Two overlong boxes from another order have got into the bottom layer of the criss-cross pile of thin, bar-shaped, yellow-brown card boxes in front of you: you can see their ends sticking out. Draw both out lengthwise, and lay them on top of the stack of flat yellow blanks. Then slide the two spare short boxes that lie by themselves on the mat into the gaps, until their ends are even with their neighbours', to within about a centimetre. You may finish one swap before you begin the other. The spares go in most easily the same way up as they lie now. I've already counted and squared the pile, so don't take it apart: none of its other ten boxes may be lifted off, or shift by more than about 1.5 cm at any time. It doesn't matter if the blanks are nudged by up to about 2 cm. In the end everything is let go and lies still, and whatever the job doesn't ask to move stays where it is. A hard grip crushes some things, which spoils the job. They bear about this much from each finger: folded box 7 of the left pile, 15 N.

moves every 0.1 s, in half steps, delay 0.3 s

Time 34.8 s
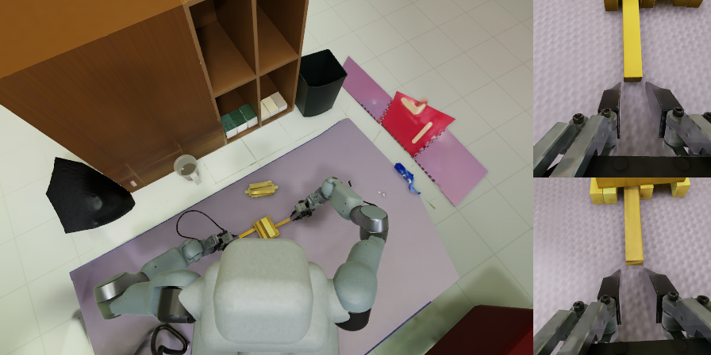C570 R530877328445577466449502586022e592754292 L463875305561575526542498409022e379752236

R498498502500500500495 L498500502500500500495
R498498502500500500495 L498500502500500500495
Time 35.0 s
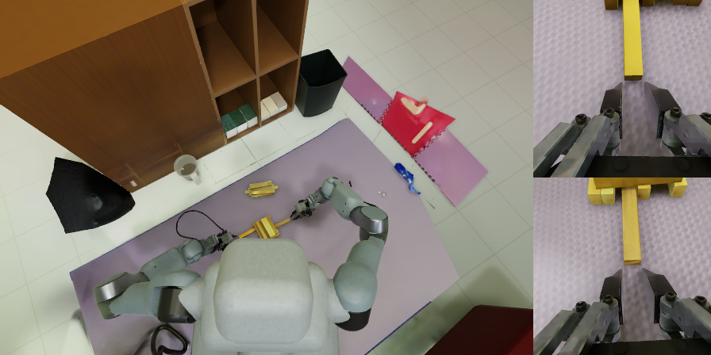C570 R530878328445577466449502586018e592754292 L463875305561575526542498409019e379752236

R498498502500500500495 L500500502500500500495
R498500502500500500495 L500500502500500500495
